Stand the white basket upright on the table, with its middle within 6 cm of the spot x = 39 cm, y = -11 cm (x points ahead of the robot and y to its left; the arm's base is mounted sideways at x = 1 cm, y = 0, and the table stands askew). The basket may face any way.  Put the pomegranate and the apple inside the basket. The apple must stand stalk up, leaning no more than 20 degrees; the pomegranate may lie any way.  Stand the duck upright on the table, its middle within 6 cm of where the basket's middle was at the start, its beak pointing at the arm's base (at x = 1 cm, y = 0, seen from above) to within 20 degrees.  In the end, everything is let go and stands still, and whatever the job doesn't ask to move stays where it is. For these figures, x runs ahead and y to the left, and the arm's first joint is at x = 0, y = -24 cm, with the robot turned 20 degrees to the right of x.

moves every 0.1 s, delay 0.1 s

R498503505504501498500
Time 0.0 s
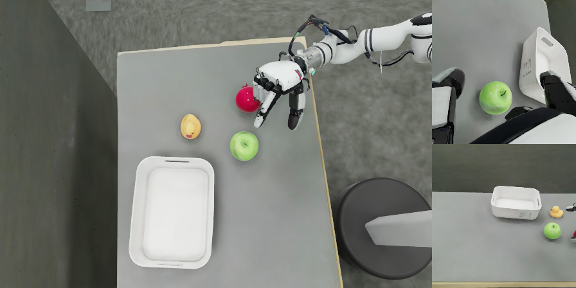C575 R537701313476553419419443486095e627676360

R496506511507503496500
R493508517511505493500
R492509520513505491500
R491510521515505491500
R491511521515506492500
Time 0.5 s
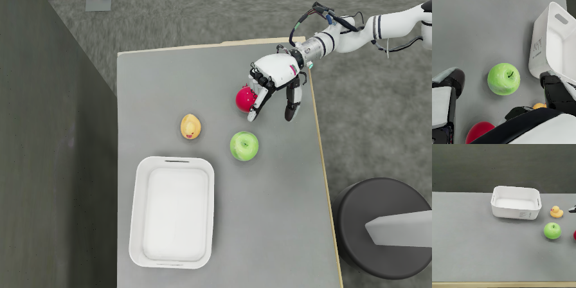C575 R535704320478568430413454483095e630668364

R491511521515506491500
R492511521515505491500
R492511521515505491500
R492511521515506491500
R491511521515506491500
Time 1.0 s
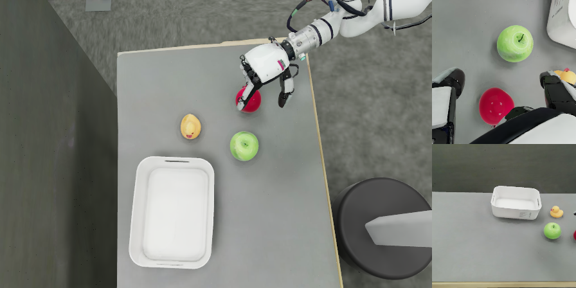C575 R531710331485587452405474483095e630656369

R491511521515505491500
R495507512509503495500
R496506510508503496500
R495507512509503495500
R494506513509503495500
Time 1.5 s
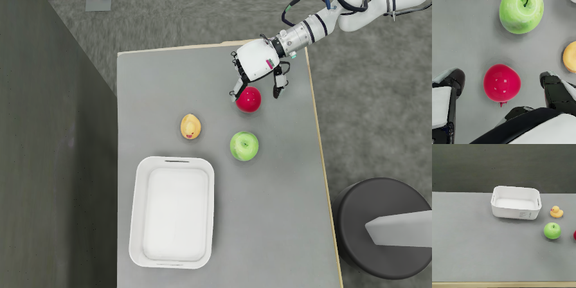C575 R527714339493595471402488487095e627647372

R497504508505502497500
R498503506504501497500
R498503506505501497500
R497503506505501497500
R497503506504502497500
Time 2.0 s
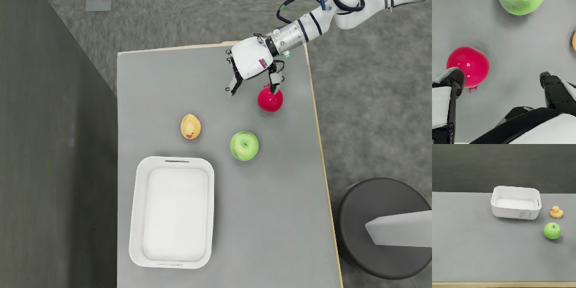C575 R526716343498598481401496490095e622642372

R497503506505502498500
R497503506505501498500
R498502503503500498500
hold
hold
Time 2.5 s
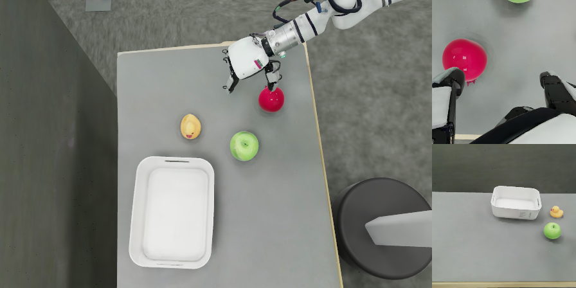C575 R525718346502599487400500492095e619639373

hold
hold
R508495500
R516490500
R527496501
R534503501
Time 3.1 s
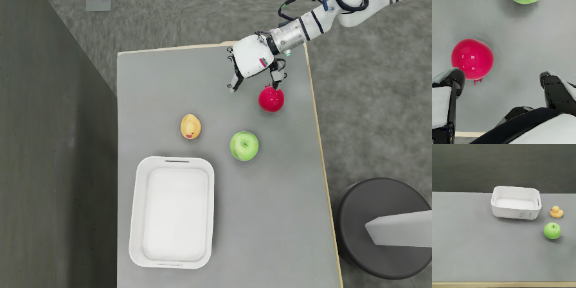C575 R529716346502599487400500492095e623638372

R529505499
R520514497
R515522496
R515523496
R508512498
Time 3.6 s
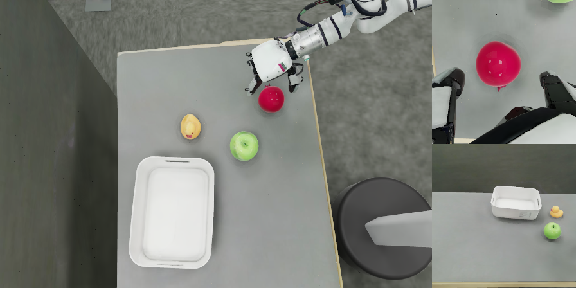C575 R541722346502599488400501491095e634642371

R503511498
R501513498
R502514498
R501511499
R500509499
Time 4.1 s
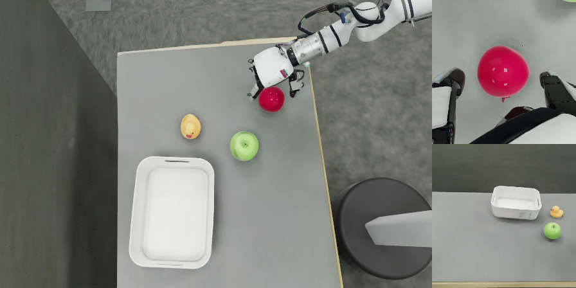C575 R542728345502599487400501491095e635648370

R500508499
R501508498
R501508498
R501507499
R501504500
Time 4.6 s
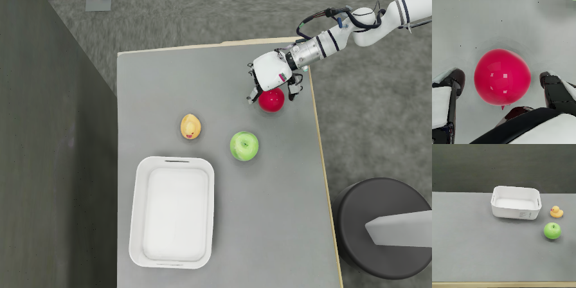C575 R542732344502599487400501491095e635651370

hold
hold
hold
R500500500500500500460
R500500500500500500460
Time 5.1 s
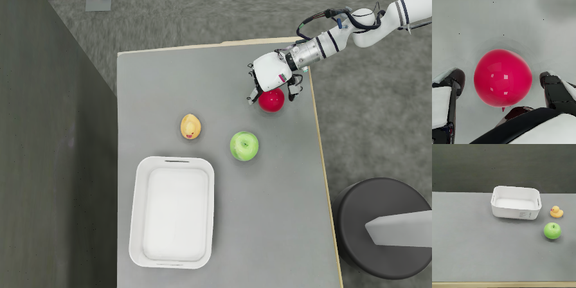C575 R542733344502599487400501492090e635652369

R500500500500500500460
R500500500500500500460
R500500500500500500460
R500500500500500500460
R500485500
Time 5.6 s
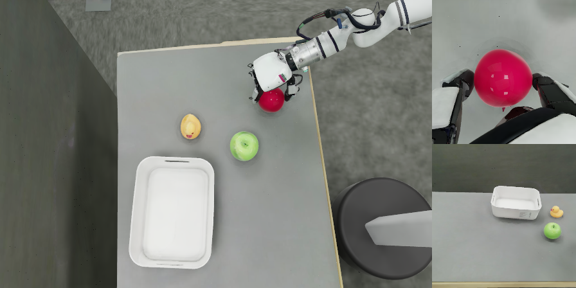C575 R542733344502599487400501492073e635650370

R500471500
R494456492
R490450486
R492468488
R497490496
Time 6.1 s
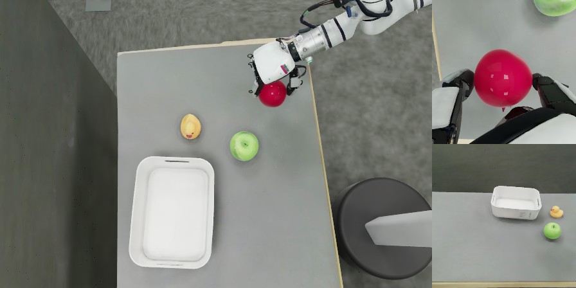C575 R540716341501599487400500492073e634638371

hold
hold
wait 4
R498487496
R495474493
R488475482
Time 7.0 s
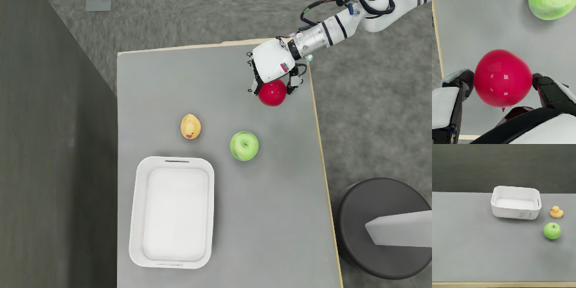C575 R539711340502599487400501492073e632634371

R483483475
R483487472
R482492472
R480498471
R479500469
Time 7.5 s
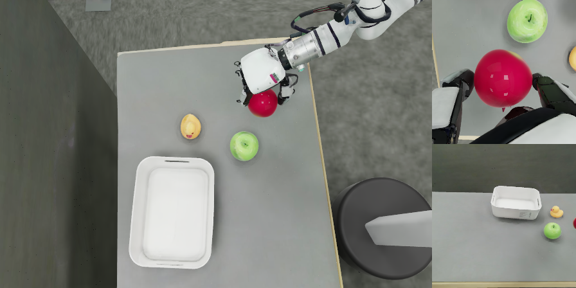C575 R530704328502599487400501492073e621628372

R488500482
R488500482
R483501477
R480500469
R487500482
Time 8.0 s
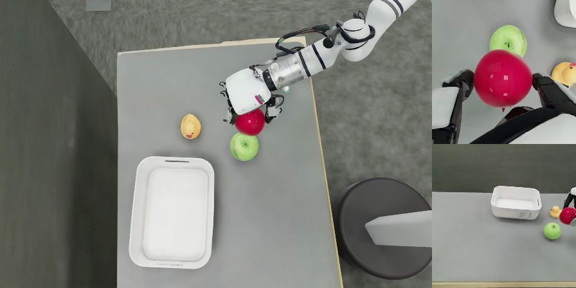C575 R522704315502599487400501491073e607632371

R487500482
R482501477
R479499469
R487498482
R487499483
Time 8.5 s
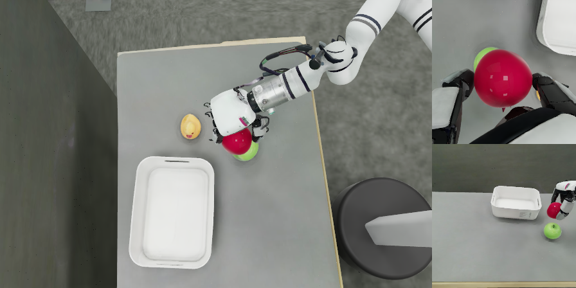C575 R514704304502599487400501491073e593640366

R481500477
R478499468
R486498482
R486499483
R481500477
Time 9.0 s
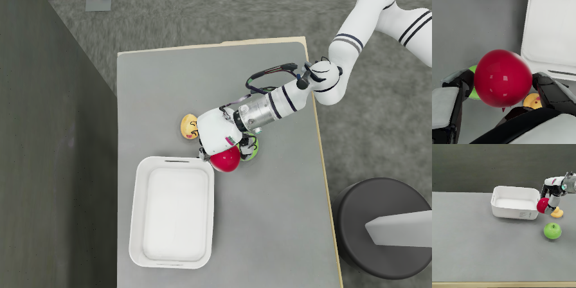C575 R506705293502599487400501492073e582645359

R480500469
R488500483
R487500484
R481501477
R479500469
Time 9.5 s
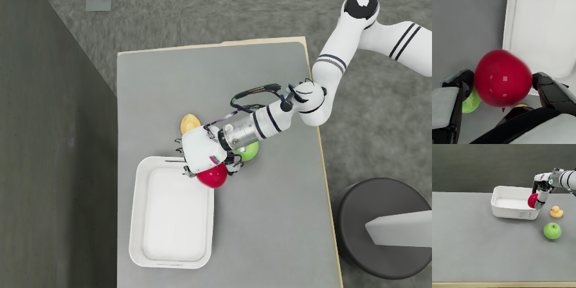C575 R497705282502599487400501492073e572648349

R487500483
R487500484
R482501477
R479500469
R487499482
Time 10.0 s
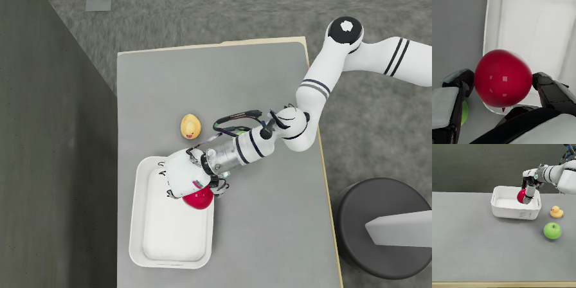C575 R489705269502599487400501492073e564650336

R486500483
R481501477
R479500469
R487499482
R488507485
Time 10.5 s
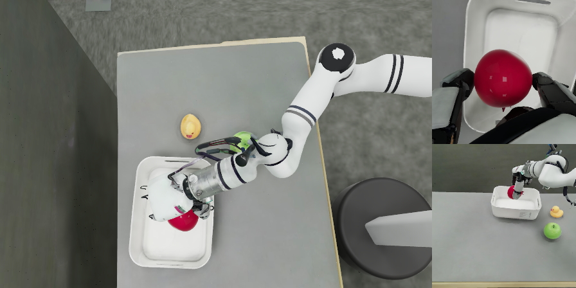C575 R481705258502599487400501491073e559650322

R483514481
R482517474
R486525481
R491532490
R494533495
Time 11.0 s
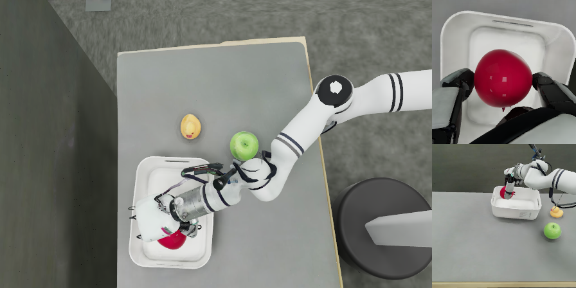C575 R473714248502599486400501492073e558652308

R496521497
R498516498
R498516501
R500517501
R500513501
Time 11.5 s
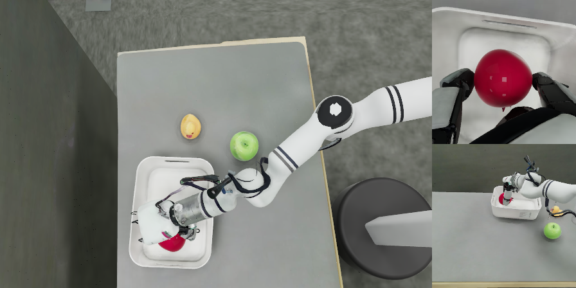C575 R472725247502599486400501492073e560657300

R499510500
R499508501
R500507501
R500508501
R500508500
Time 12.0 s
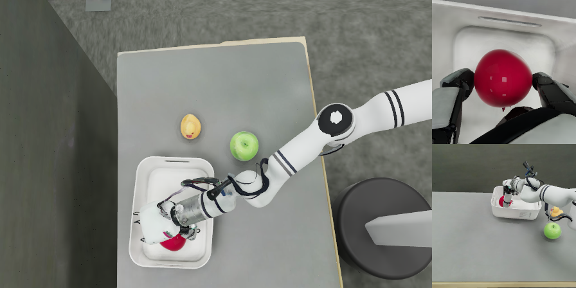C575 R472730247502599486400501492073e561660298

R500506500
R499503501
hold
hold
hold
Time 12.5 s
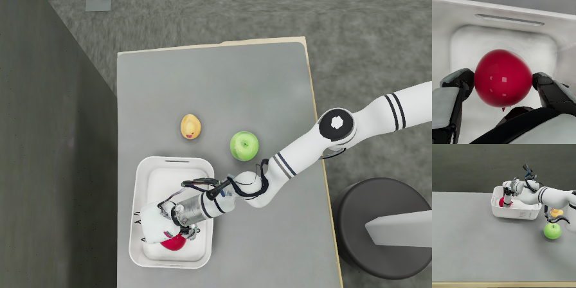C575 R472732247502599487400501492073e562661296

hold
R500499500500500501527
R500498500500500501527
R500499502501500500523
R499499502500501500513
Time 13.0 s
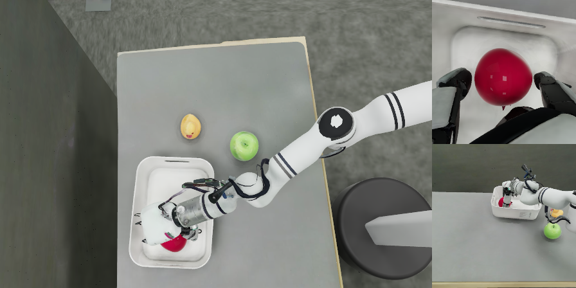C575 R472732247501599487400500491083e562661297

R499498500499501500508
R499499500500500500506
R499499500499500500505
R499498500499500500505
hold
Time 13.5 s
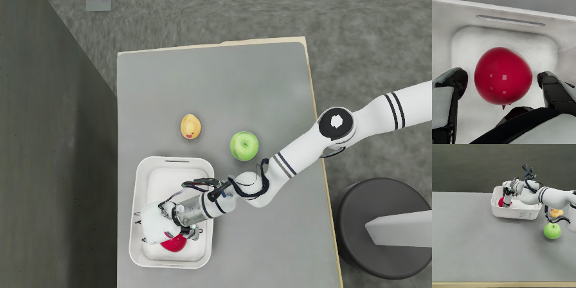C575 R472731247502599487400501492089e561660297

hold
hold
hold
R500487501
R501473502
R507460509
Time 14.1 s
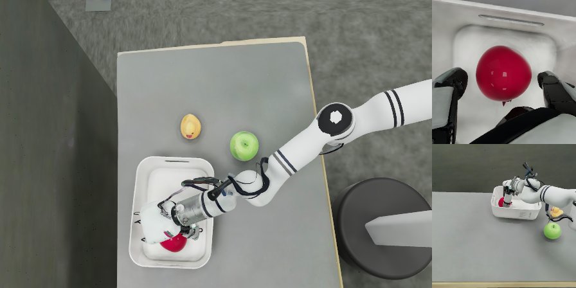C575 R472728247502599487400501492089e561659300

R515457517
R519469525
R522483526
R522490527
R521493528
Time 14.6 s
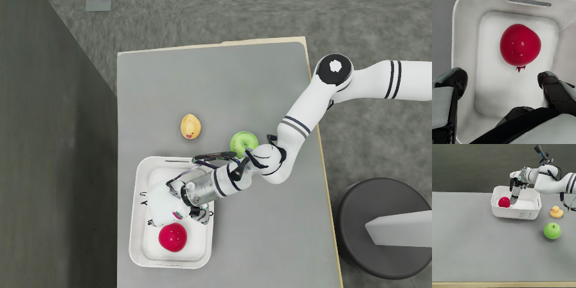C575 R480713258502599486400501492089e559651321

R522497528
R523500529
R524501529
R523500529
R523500529
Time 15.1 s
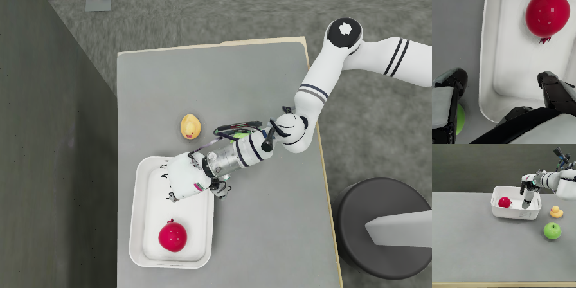C575 R491711272501599486400500492089e565649339

R523500529
R523500529
R524500529
R524500529
R523500529
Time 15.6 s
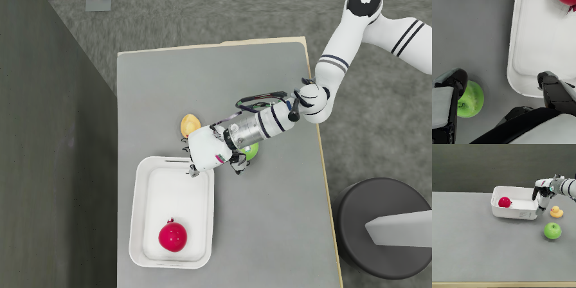C575 R502710287501599486400500492089e576646354

R523500529
R523501529
R523502527
R520503524
R515502517
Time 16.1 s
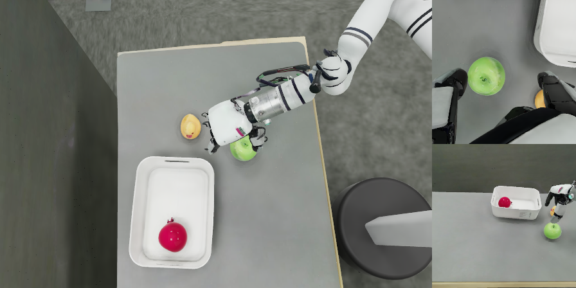C575 R513710301501599486400500492089e589641365

R511506512
R509510509
R508511509
R506509508
R505507506
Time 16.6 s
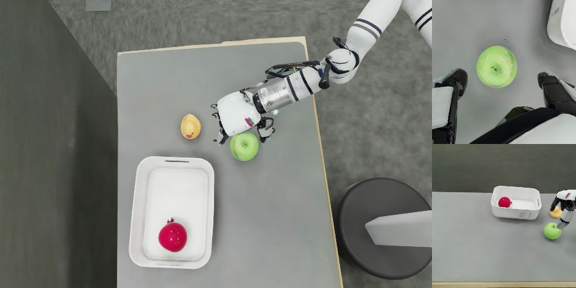C575 R518713307501599486400500492089e595638368

R505507506
R504506506
R504506505
R504506505
R503504504
